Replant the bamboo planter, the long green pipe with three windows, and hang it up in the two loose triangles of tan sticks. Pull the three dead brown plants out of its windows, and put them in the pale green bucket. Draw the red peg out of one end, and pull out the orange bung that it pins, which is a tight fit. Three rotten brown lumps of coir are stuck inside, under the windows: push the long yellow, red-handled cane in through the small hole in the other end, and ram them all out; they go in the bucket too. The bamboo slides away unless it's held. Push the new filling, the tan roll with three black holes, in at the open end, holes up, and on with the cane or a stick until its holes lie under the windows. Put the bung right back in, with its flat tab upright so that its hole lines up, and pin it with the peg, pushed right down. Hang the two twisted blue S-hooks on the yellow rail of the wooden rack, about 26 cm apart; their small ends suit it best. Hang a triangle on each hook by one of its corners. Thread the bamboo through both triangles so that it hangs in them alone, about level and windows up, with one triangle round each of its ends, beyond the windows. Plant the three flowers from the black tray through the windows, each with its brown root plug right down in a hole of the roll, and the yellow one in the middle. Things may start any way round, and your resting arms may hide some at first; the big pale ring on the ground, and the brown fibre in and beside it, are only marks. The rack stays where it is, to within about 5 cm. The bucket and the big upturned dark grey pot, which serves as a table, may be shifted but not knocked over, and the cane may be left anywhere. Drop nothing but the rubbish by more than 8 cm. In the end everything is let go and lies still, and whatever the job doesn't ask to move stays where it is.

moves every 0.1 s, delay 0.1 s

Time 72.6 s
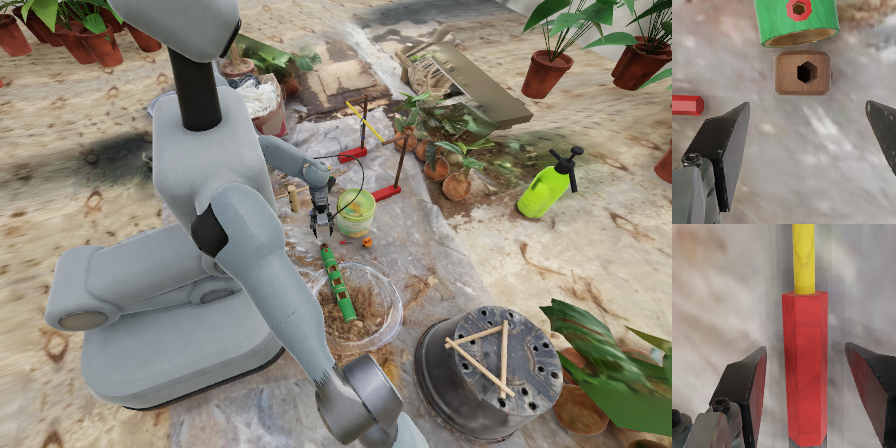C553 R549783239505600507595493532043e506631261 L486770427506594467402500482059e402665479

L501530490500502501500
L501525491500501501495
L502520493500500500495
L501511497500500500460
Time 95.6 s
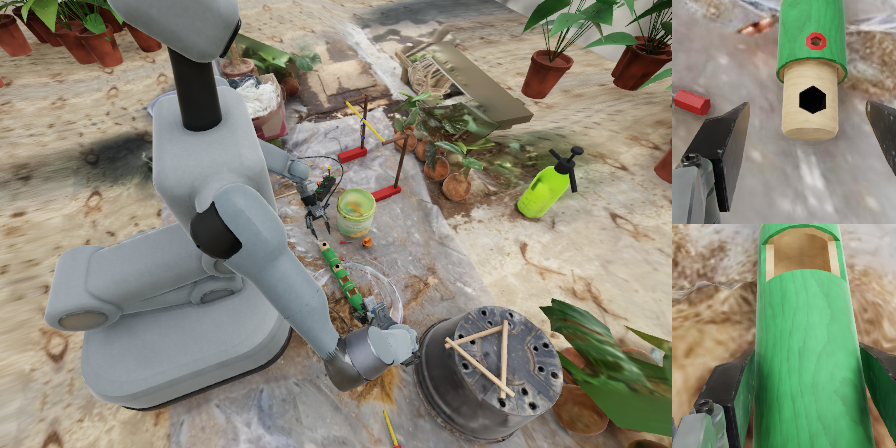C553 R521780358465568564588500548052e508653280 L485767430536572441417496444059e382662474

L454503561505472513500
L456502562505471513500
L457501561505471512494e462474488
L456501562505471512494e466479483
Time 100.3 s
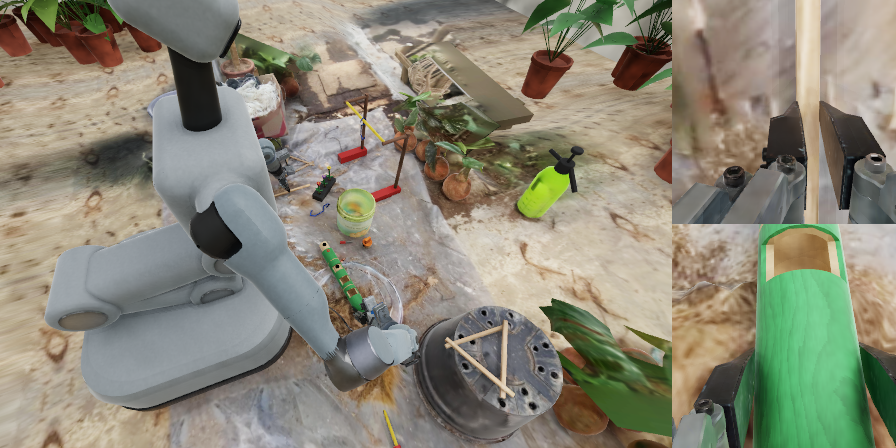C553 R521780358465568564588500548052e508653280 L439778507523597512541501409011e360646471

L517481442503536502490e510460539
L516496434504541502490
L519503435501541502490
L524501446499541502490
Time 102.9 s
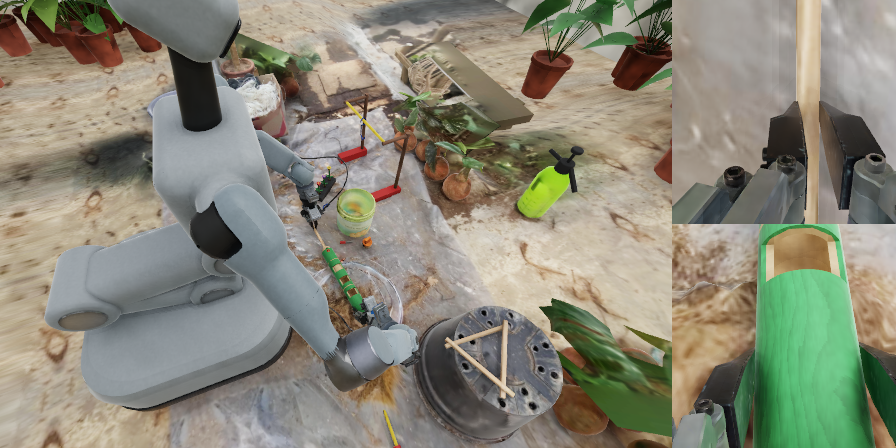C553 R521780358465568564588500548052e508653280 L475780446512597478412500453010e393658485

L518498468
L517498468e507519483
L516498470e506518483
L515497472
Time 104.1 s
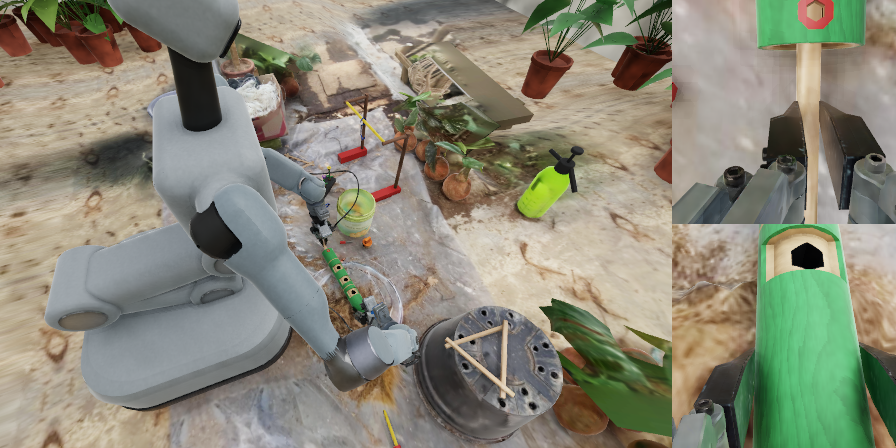C553 R521780358465568564588500548052e508653280 L486780424512597478412500453010e400670473

L501499498
L501499498
L501499498
L501499498
L501499498
L501500498
L501500498
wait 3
L494499512
L487499525499499500490
L476500545
L470501554
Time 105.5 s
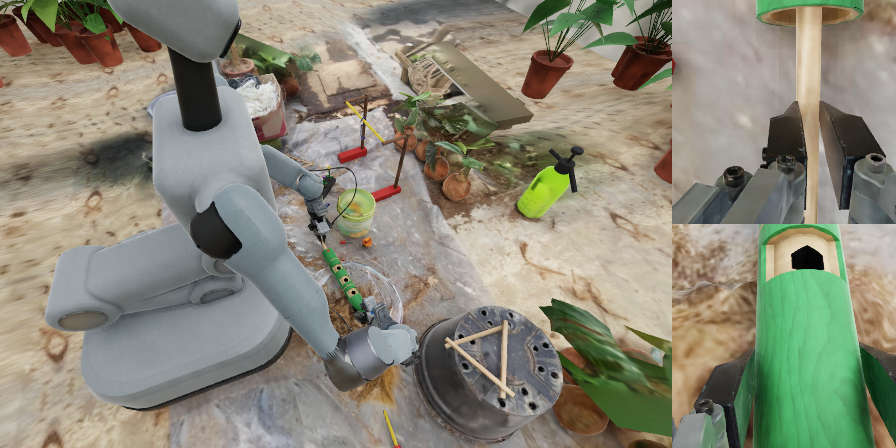C553 R521780358465568564588500548052e508653280 L483779429513596476412500453011e396667476

L468489557e470470519
L470477554e470464520
L465477551503493496490
L458483551505488491490
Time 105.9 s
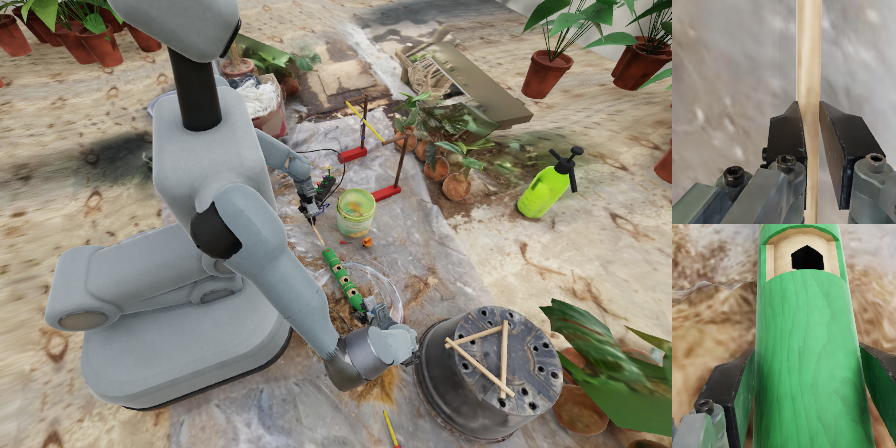C553 R521780358465568564588500548052e508653280 L471774451515596477413502450011e384654483

L446500545506481489490
L445512544507474487490
L446514544503466493490
L455509550499461498490e462494467
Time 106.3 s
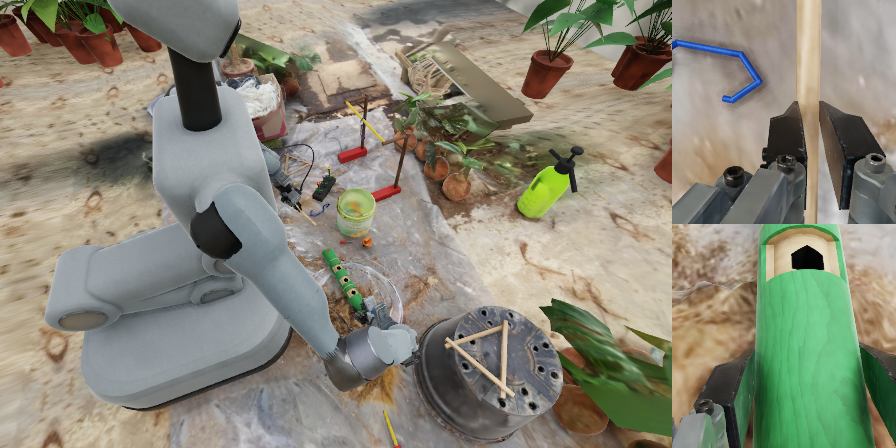C553 R521780358465568564588500548052e508653280 L454773470537593493436520426011e365638482

L474499554496460501490e472504468
L481495552493459503490
L490492552493460503490
L490492550492460504490
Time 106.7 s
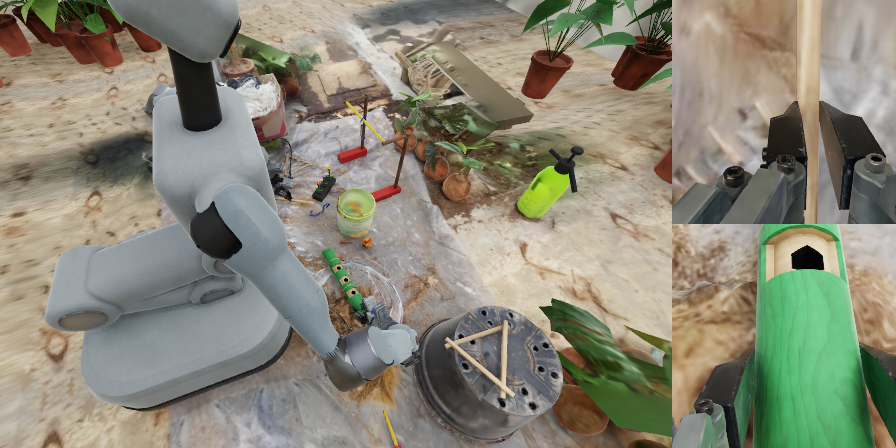C553 R521780358465568564588500548052e508653280 L443773489535594507489512401011e355639470

L493497547492463504490
L495503544493467503490
L496516529496478502490e514520499
L498526517499489501490e516512508
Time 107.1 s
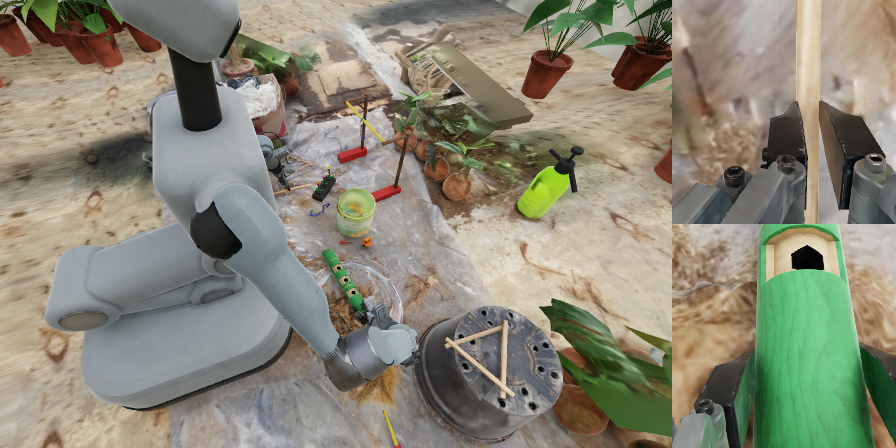C553 R521780358465568564588500548052e508653280 L440774506525596511538501408010e355649462

L496528506499497501490
L496525503
L497514502500500501520
L498505500500500501520e503498506
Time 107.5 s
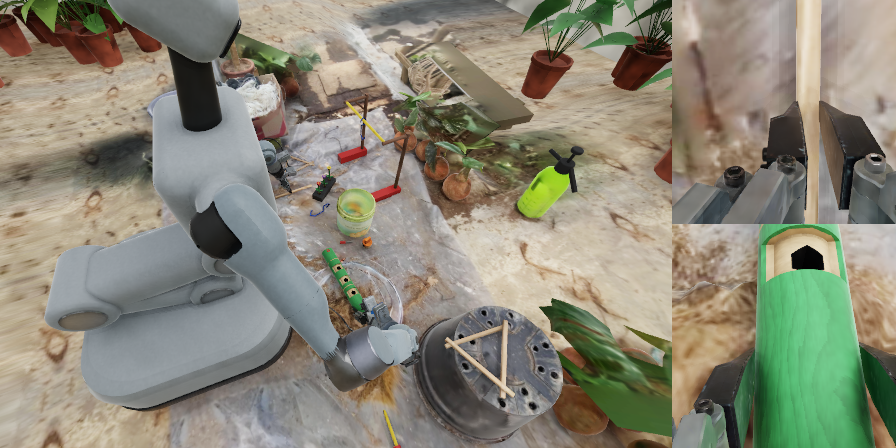C553 R521780358465568564588500548052e508653280 L440783509524596512544500410012e360653464

L499501501500500501517e501496506
L498500501500500501505
hold
hold
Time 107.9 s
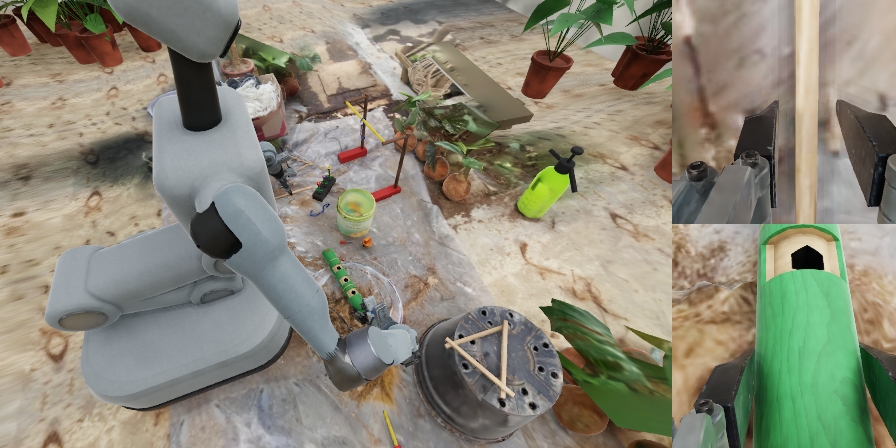C553 R521780358465568564588500548052e508653280 L439784508524596512544500410030e360652466

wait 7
L501486499501501500500
L501471498501502500500
L509462483502517499500e489459526
L513461468503532500500e496444542
L513471452503540501506
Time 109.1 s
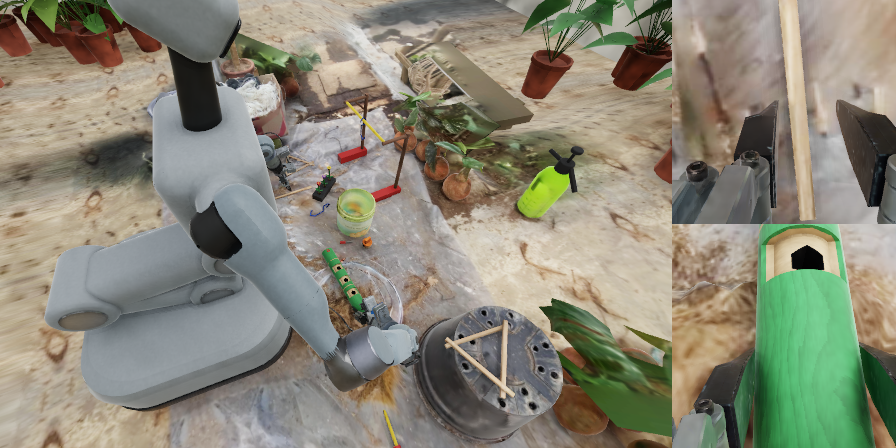C553 R521780358465568564588500548052e508653280 L441772506525596511529503404030e358642472

L513479448504542501506
L514483447504543501507
L516483448504543501500
L520486448505542501500
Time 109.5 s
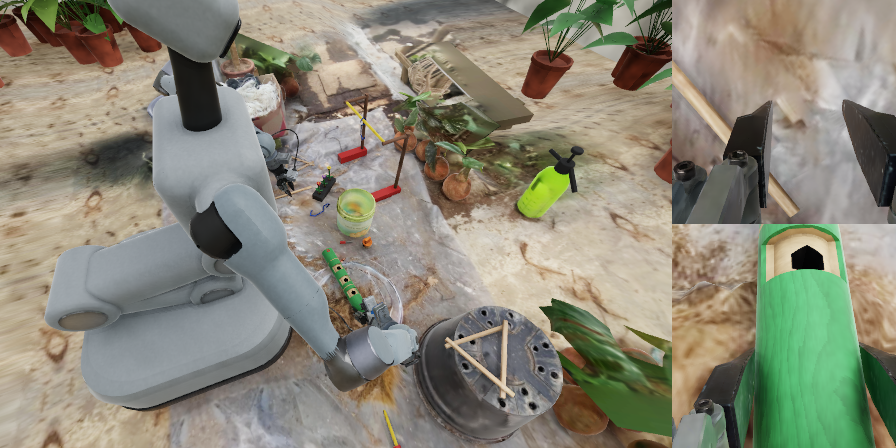C553 R521780358465568564588500548052e508653280 L447763487527596502469511406037e364626487

L525487449507542501500
L533492449509541501500
L540495449511540500500
L550501447512538498500
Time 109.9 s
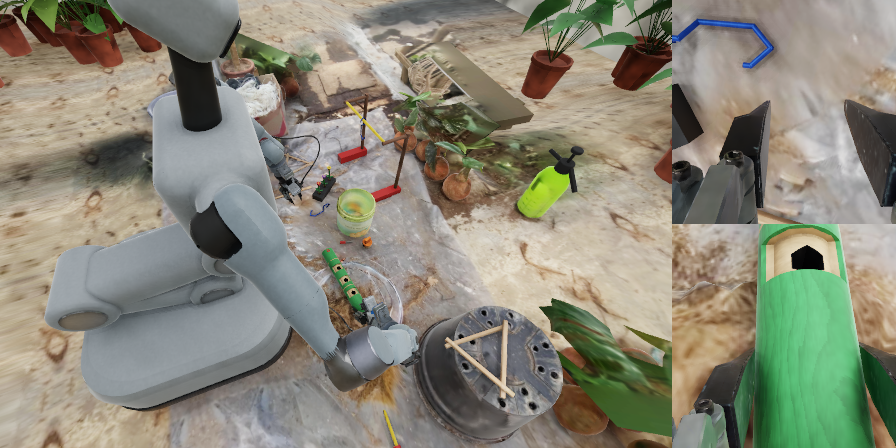C553 R521780358465568564588500548052e508653280 L457760469524597500419519444038e375628493

L555505448514538498500
L558507451516536498500
L560508455518534498500e547561476
L561509458520532498500e551558469
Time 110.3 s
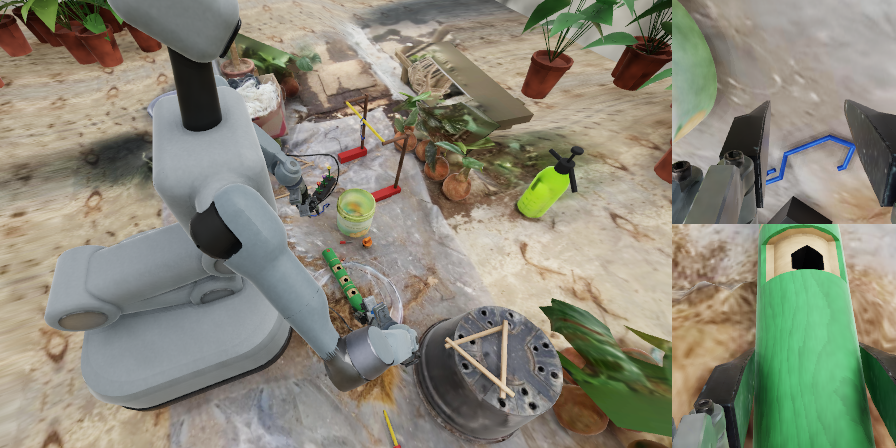C553 R521780358465568564588500548052e508653280 L478762450528596510404528501038e390650488

L561509460521530499500
L562508466524528499500
L565507470526527498500
L564507473526525498500e560528458
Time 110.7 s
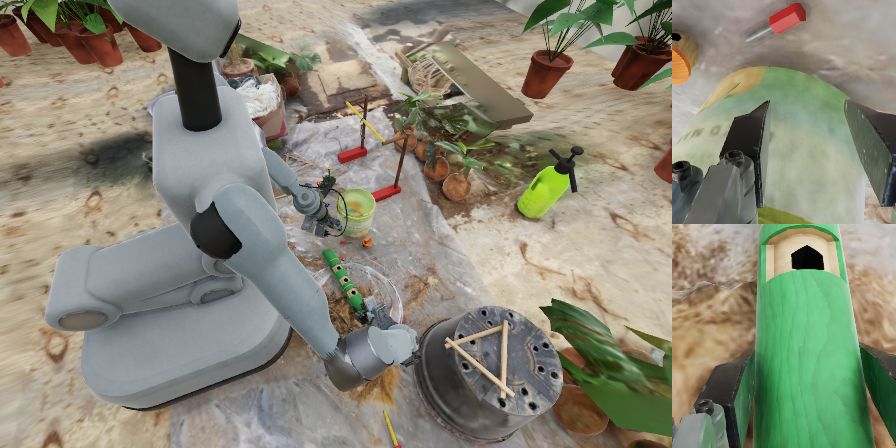C553 R521780358465568564588500548052e508653280 L504764435538589527416521550038e414670475

L563507477527523498500e555522455
L545506484520515499500
L529505491513510499500
L514503499507505500500
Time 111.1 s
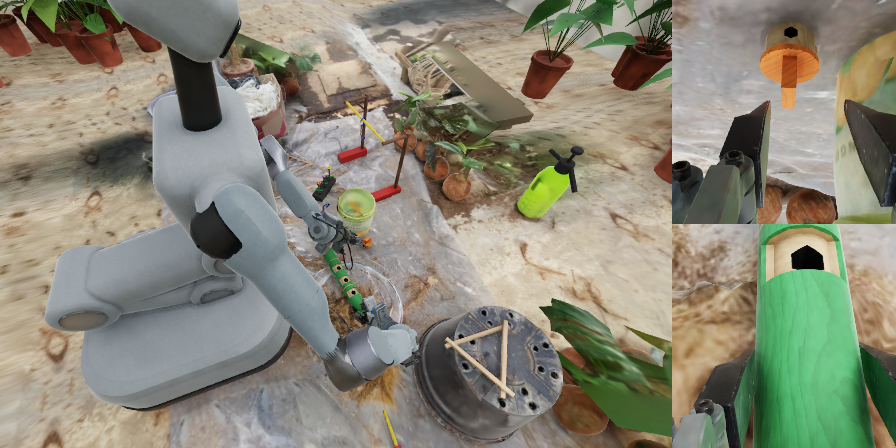C553 R521780358465568564588500548052e508653280 L526766426550577540434503575038e433678461

L505501499503502500500
hold
hold
hold
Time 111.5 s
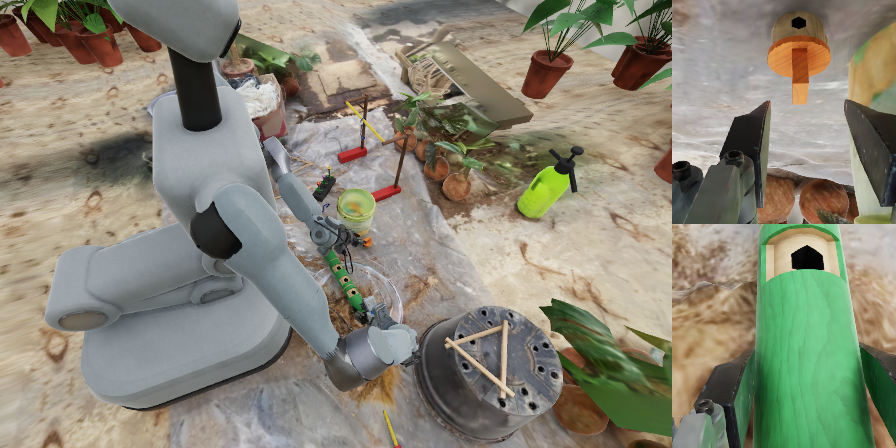C553 R521780358465568564588500548052e508653280 L528767426551575542436500577038e436678459

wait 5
L505507503
L510514507499499501500
L513521513499498501491
L517522516500499500491
L512520515501499501490
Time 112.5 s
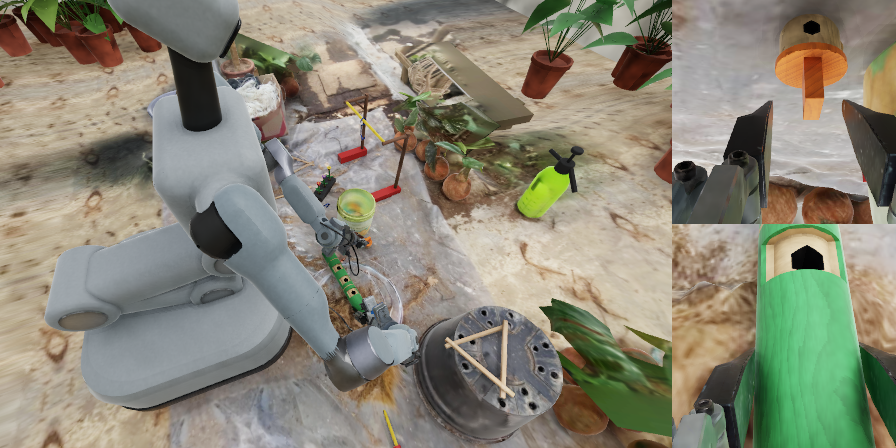C553 R521780358465568564588500548052e508653280 L533772428551575541436501577033e438678457

L509515512501499501495
L505508505500499500471
L501503503500499500473
L500501500499500500485
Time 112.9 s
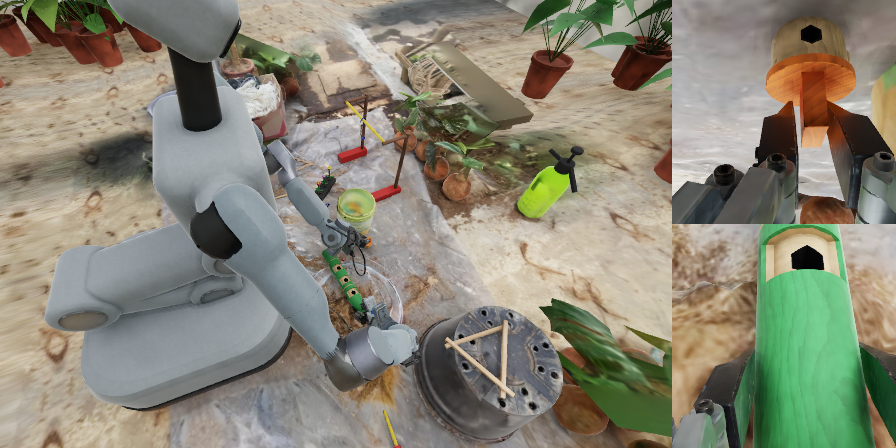C553 R521780358465568564588500548052e508653280 L536777431550575543436499577013e441679455

L500500499499500500491
L500500500500500500491
L499500501500500500491
hold
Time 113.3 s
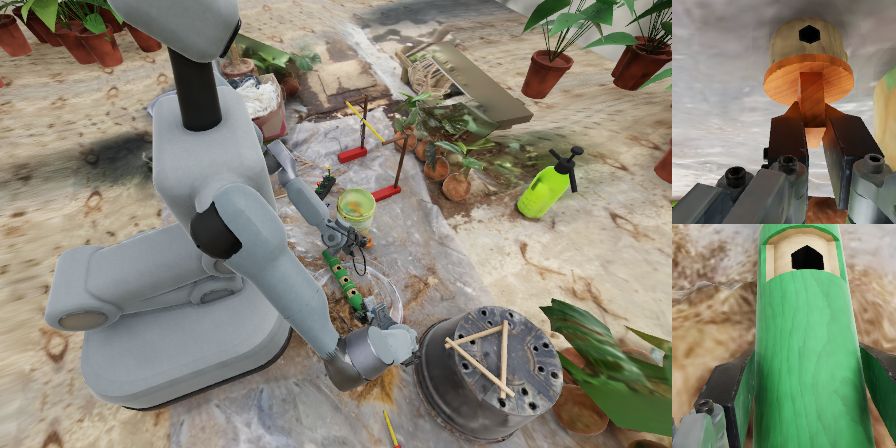C553 R521780358465568564588500548052e508653280 L536777431551575542436500577010e440679455

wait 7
L500487500
L500474500
L490468498490489500491
L478468497481478501491
L469477497476472501491
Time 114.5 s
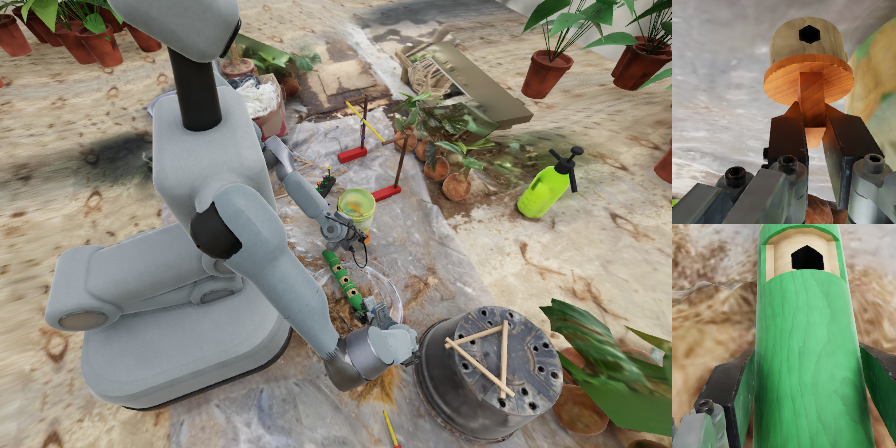C553 R521780358465568564588500548052e508653280 L532769432544580541427505569010e437678459

L465487496473470500491
L461492498473469501491
L462491499473469501491
L463492499472470501491
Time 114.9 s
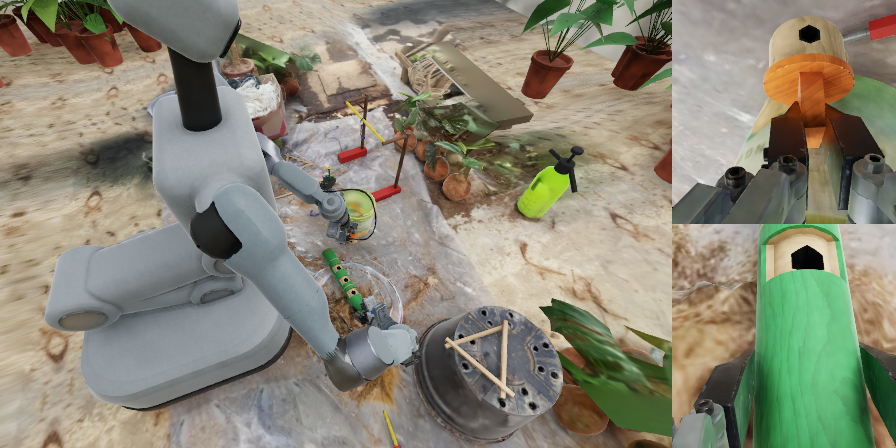C553 R521780358465568564588500548052e508653280 L516764431527593523406522525010e422678463

L462494502472470502491e440500494
L461499504469474501491e433496490
L460505504466477500491
L458513512465483499491
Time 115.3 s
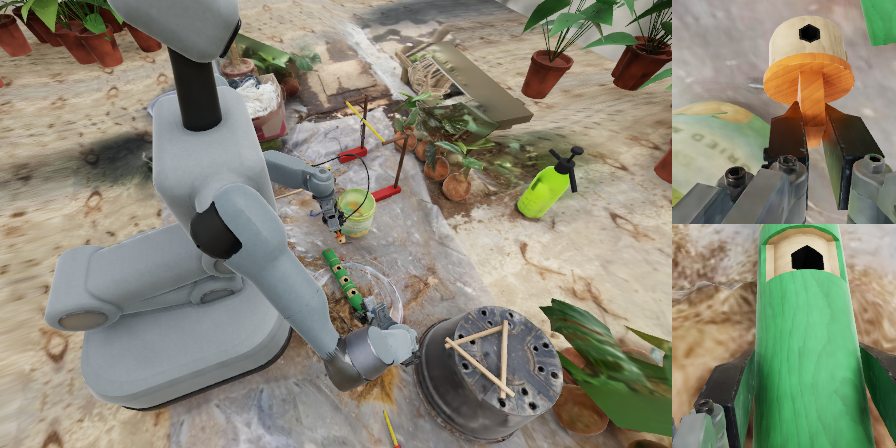C553 R521780358465568564588500548052e508653280 L500763429522597488405519477010e399676462

L460518512463488497491
L461526517466490497491
L465530515468491497491
L478534505479494500491
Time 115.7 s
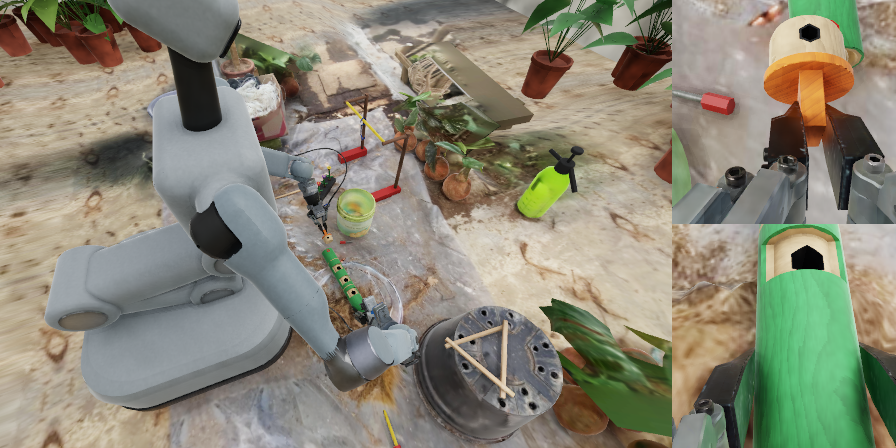C553 R521780358465568564588500548052e508653280 L487768430533576443410506456010e382671461

L491536496490496502491
L505524486495499500491
L505520488
L504511493
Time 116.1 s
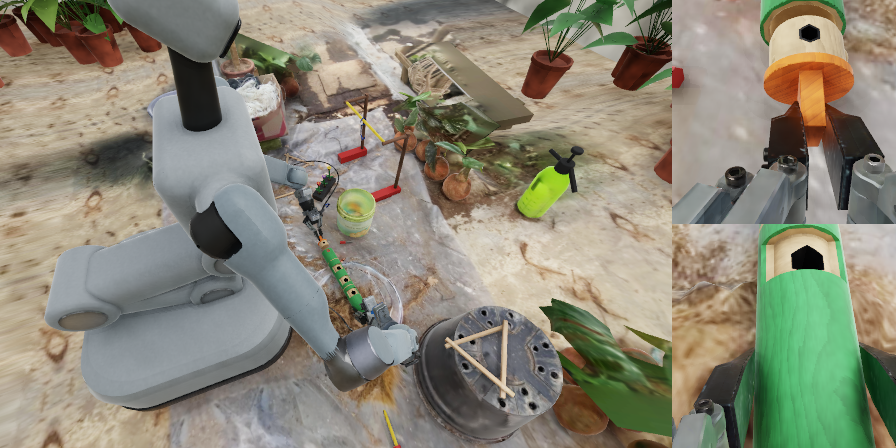C553 R521780358465568564588500548052e508653280 L483779429535567434412499452010e386675458

L501504496
hold
L501500498
L501500498
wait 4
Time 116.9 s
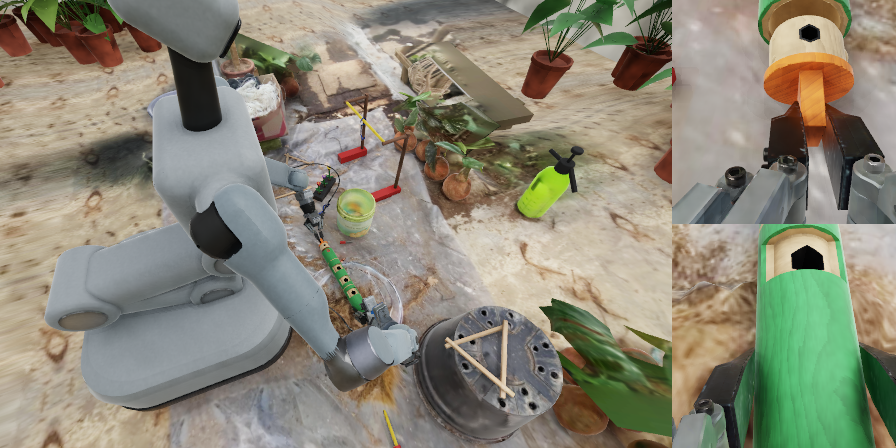C553 R521780358465568564588500548052e508653280 L484781428535567434412499452010e388676457

hold
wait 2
L502501497
L504502493
L505501491
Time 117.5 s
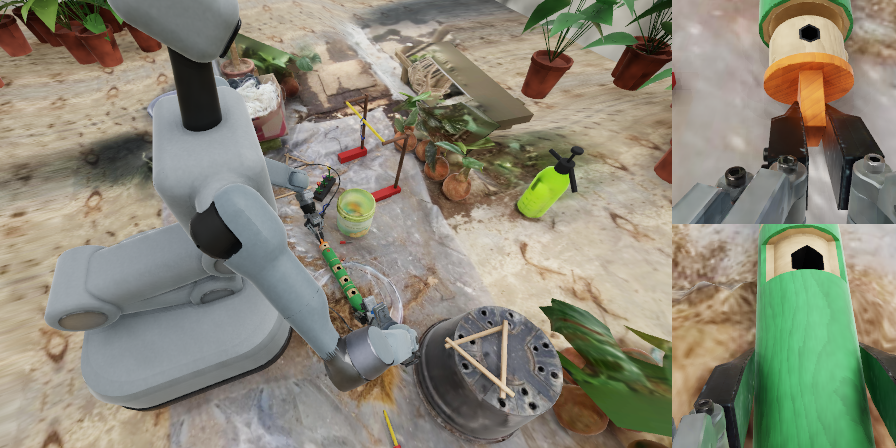C553 R521780358465568564588500548052e508653280 L484781427535567434412499452010e388676456

L505501491
L505499491
L506498490
L507498488
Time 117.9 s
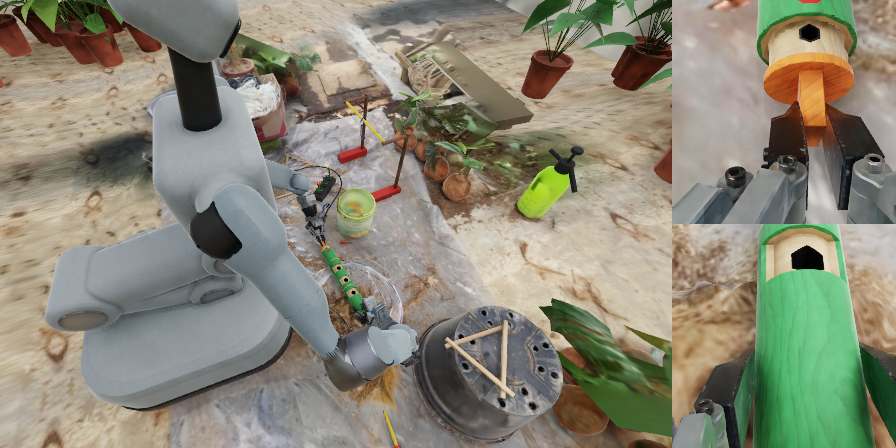C553 R521780358465568564588500548052e508653280 L486782424535567435412499452010e389677455

L508498485
L508498485
L507498489
L505498492
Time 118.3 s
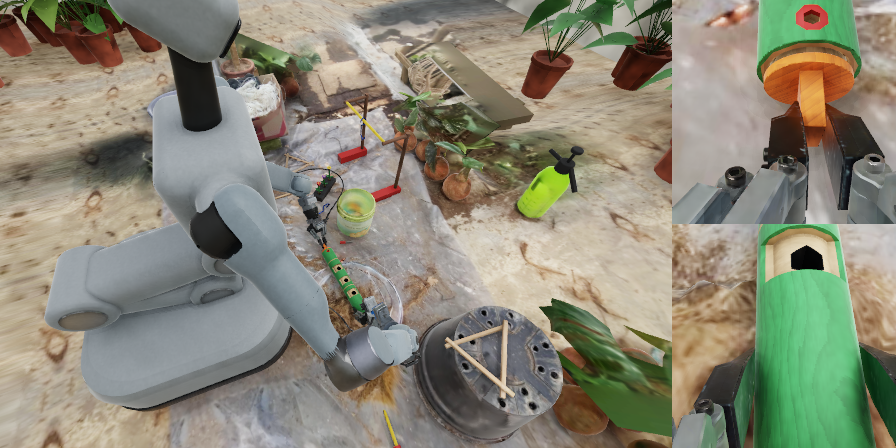C553 R521780358465568564588500548052e508653280 L488782420535567435412499452010e390678454

L504498495
L503497495
L503497495
L503498495
L503498495
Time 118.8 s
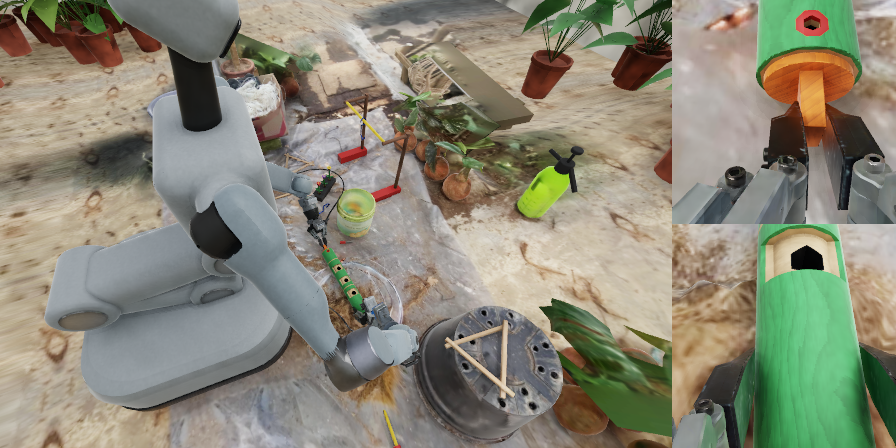C553 R521780358466568564588500548052e508653279 L488782420535567435412499452010e390678453

L503498495
L503498495
L502498497499500499525
L501499499499500499525
L497491506500500499520
L493482514500499500505
L490474521503505498500
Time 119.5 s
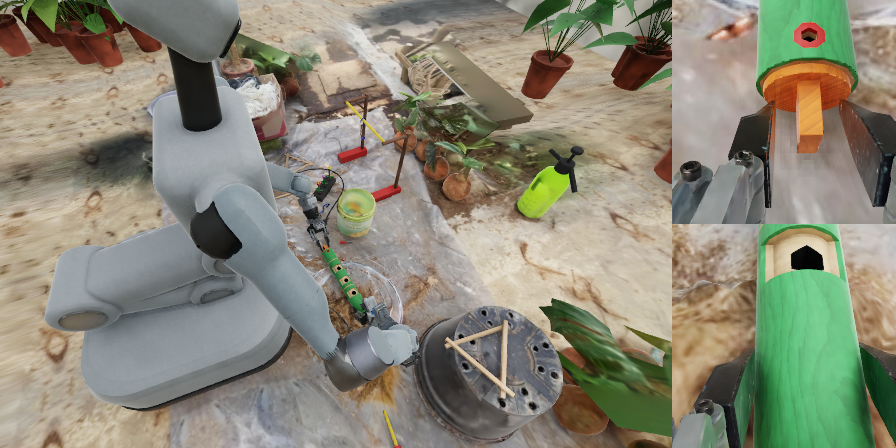C553 R521780358466568564588500548052e508653279 L488779420535566434412499452033e389677454

L490471522507511495500
L497481513514520491505
L501493502518528488505
L506495495518531487505
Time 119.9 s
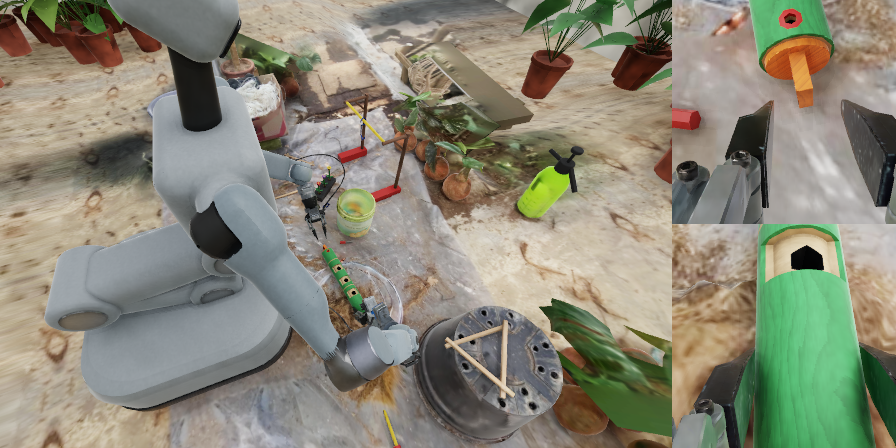C553 R521780358465568564588500548052e508653279 L484772427527574438405513473036e386673462

L507497498520531487500
L509497499520531487500
L510496498520531488500
L513497502521530488500
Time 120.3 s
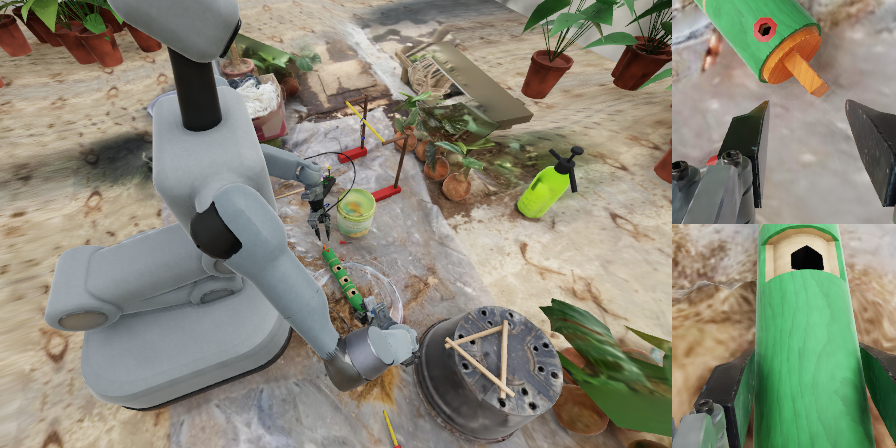C553 R521780358465568564588500548052e508653280 L487772427516586453408531524039e391672467

L516496501521529487500
L516497502522529488500
L515497502522529488500
L516497502522529488500e519493516
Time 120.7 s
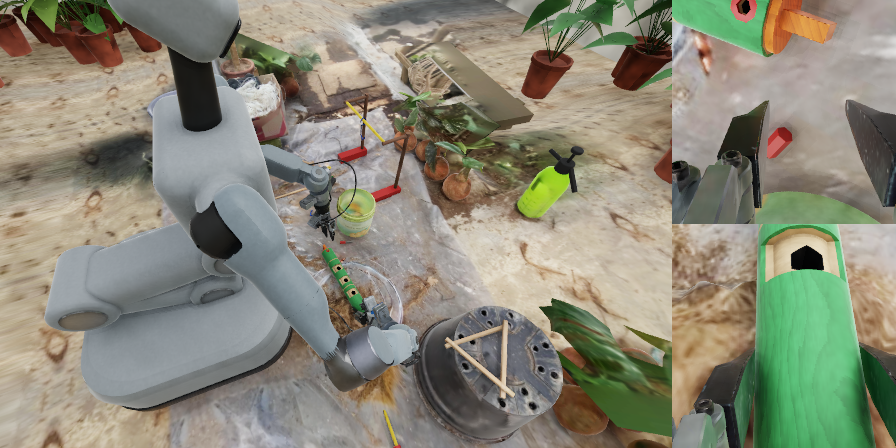C553 R521780358465568564588500548052e508653280 L493772430517596477434529570039e398671471

L515498502522529489500e521492518
L514499503521528489500
L512499501519525490500
L506500501513517494500
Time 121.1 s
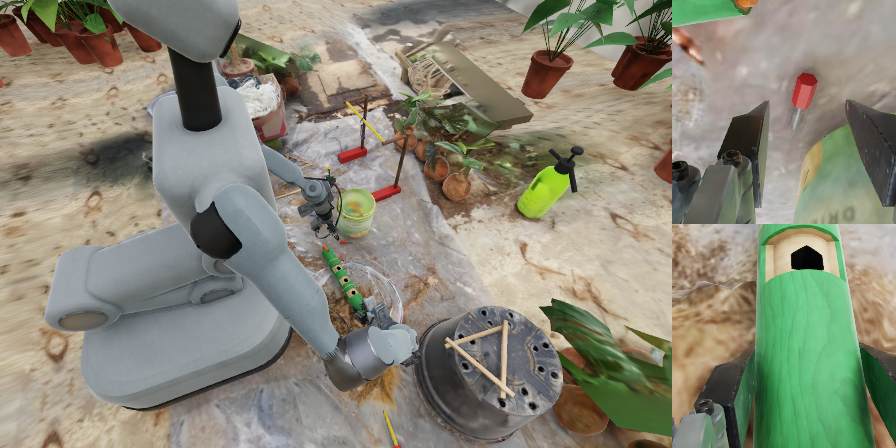C553 R521780358465568564588500548052e508653280 L501771432529596499473509596039e405669476

L503500500508511497500e513493510
L501500502504505498500e509494509
L500500503
L499500502
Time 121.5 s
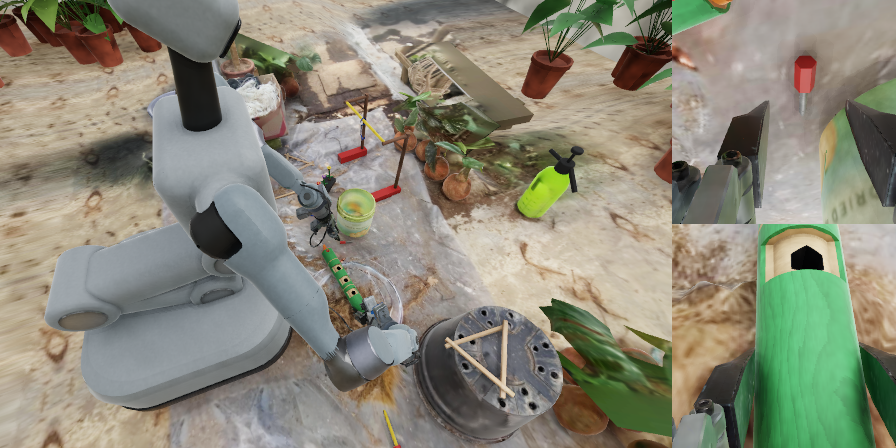C553 R521780358465568564588500548052e508653280 L502772431534594504486500599039e409668478

hold
hold
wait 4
L502509501
L505517501
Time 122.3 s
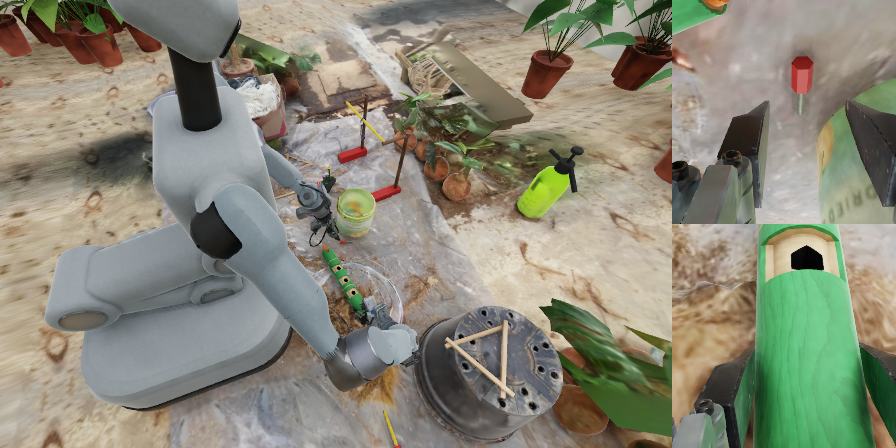C553 R521780358465568564588500548052e508653280 L502772432535594505486500599039e409668478

L507526502500499501490
L509530502500499501490
L507526503501500501490e516506494
L505520503501500500495e514503497
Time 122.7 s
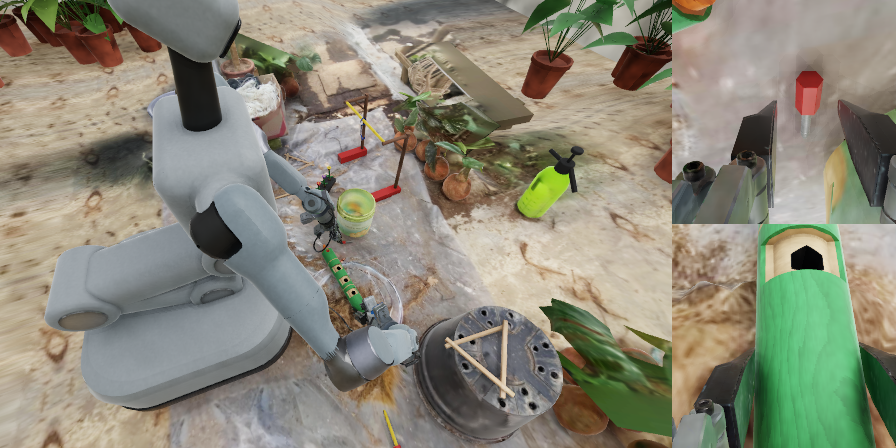C553 R521780358465568564588500548052e508653280 L506781432534594504486500599030e412670475

L503510501500500500471
L500504500500500501473
L501501499500500500484
L500501498500500500487
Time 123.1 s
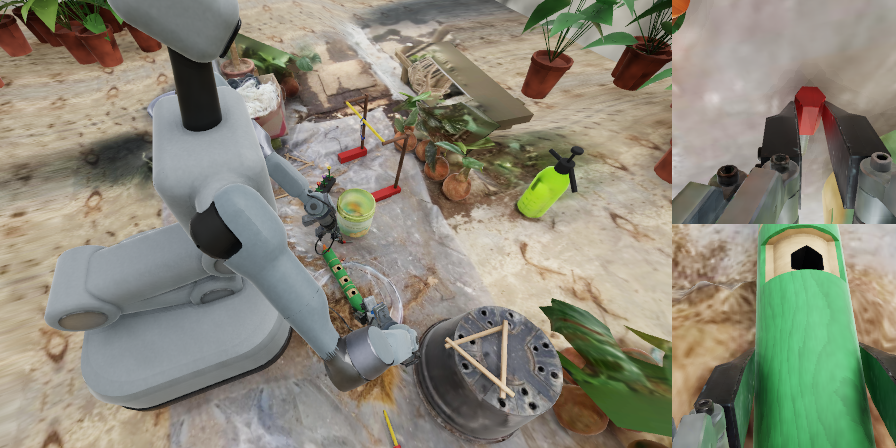C553 R521780358465568564588500548052e508653280 L507785433534594505486500599014e415671475

L500501498500500500487
L500501498500500500487
L500501498
L499501498
L499501498
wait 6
L500489500
L500476500
L499466498491491504490
